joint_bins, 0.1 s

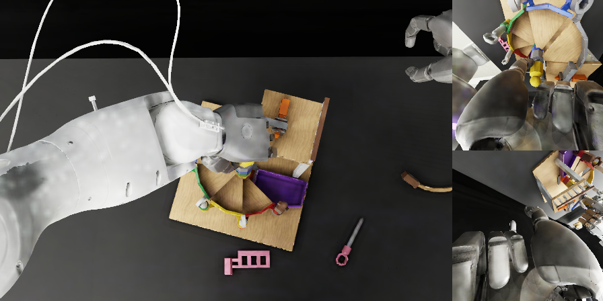R joints 101 -51 -16 70 -81 13 8, 584 -269 250, 1 26 -97, -100 6 0, 37, tips -51 -71 197, -48 -117 197, -26 -77 96, -8 -80 90, 10 -86 79. L joints 131 -12 -62 94 -82 -19 17, 417 5 205, 1 -1 -100, 47 -88 1, 24, tips -46 79 193, -45 112 193, -25 79 99, -6 81 93, 14 87 84. Camera 260 33 1030, 20 0 -98, 2 -100 0

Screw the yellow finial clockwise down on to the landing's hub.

128 128 128 128 128 128 128 102 128 128 128 128 128 128 128 128 128 128 128 128 128 128 128 124 130 129 119 122 121 143 0 128 128 128 128 128 128 128 128 128 128 128 128 128 128 128
